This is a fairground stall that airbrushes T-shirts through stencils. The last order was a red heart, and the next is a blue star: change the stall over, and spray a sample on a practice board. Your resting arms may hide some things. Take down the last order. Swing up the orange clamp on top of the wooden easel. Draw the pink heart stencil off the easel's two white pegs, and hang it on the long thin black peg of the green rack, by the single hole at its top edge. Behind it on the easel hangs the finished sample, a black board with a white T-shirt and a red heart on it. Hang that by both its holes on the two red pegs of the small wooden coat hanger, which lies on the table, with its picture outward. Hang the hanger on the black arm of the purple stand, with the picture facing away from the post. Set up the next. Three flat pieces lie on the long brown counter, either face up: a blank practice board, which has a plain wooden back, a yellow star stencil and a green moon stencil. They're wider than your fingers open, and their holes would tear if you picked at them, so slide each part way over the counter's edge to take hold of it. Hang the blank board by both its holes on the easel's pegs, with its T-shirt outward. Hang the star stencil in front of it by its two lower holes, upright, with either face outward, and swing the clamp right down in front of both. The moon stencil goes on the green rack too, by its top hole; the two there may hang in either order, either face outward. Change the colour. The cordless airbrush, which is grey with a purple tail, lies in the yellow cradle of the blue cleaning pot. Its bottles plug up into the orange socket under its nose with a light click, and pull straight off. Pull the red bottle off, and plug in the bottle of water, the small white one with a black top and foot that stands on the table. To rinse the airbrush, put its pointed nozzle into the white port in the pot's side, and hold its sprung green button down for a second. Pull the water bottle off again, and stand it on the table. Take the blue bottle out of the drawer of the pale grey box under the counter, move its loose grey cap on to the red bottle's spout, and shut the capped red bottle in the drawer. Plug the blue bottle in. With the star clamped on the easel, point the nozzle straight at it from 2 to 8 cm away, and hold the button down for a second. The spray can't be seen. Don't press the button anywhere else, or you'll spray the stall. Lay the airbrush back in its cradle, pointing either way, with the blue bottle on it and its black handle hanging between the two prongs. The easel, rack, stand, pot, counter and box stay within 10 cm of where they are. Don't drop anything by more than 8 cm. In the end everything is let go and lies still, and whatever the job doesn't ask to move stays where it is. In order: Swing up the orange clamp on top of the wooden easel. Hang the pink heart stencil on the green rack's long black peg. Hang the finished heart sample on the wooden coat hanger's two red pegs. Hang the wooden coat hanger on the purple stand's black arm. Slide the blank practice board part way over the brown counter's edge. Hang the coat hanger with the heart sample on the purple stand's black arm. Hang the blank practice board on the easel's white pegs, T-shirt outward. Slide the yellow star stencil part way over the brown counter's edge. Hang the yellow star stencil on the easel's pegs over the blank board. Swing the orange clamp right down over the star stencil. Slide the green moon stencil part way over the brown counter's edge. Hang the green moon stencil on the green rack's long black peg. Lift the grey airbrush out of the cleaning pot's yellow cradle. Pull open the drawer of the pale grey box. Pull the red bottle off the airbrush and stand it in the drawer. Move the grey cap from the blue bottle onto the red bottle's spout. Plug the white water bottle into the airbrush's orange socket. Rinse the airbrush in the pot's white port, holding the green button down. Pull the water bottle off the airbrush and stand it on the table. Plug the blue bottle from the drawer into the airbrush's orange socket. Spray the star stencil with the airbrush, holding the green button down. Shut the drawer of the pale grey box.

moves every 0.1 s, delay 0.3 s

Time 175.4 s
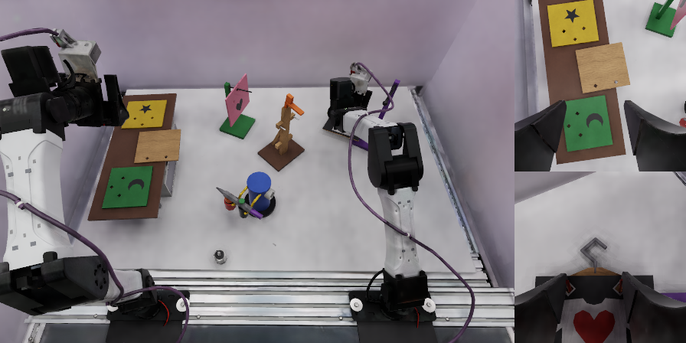C557 R581695443552542574584489448059 L417624373507558581600498493064

R502500500
R502499500
R502499500
R502499500
R494490500501501500490
R486479499
R480473497502500501490
R473470495503499501490
R464463486506496502490
R459451479510494504490
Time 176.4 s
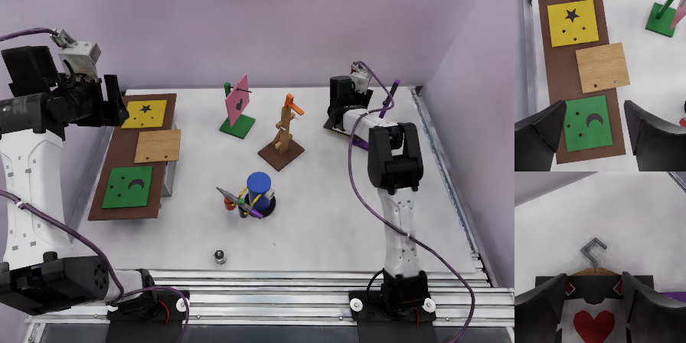C557 R582693443553542573583489446059 L417624373507558581600498493064

R464445469512492505490
R469440466514492506490
R478446473514493506490
R483457472512493506490
R484469468510492505490
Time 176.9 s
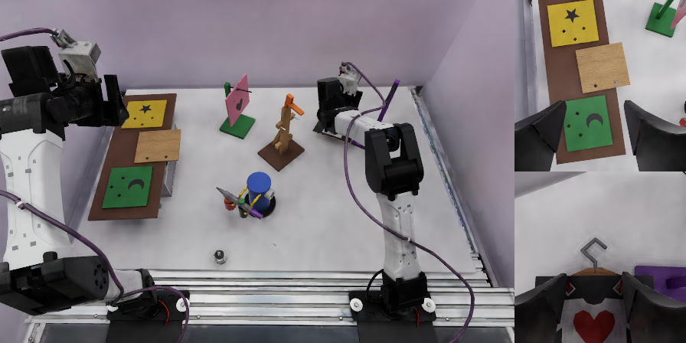C557 R570689436549543576586490450059 L417624373507558581600498493064

R483480461508491504490
R481480461508491504490
R480479462509490505490
R480480461510490505490
R484482471509491505490
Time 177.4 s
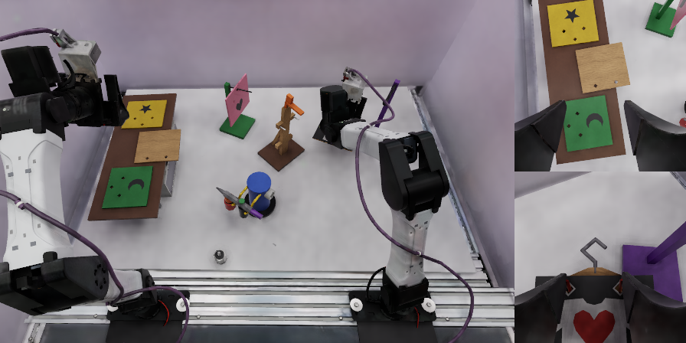C557 R567681421544539581589495454059 L417624373507558581600498493064

R485486470508491505490
R486489469508491505490
R487495462506491504490
R488497459506491504490
R488496460507491504490
